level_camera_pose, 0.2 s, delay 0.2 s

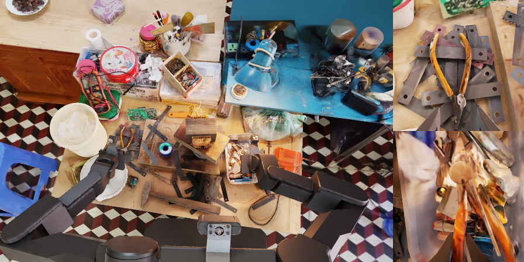R 192 1157 297, -24 95 18, 97 24 2, 9. L -300 1191 370, 15 72 68, 97 1 -22, 31. Camera 1267, 0 93 35, 100 -1 0
R548789324476595518597524502009 L425798342515572568597501478031

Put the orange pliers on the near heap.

R543784315475594521594519529000 L427793337516572568597500477032
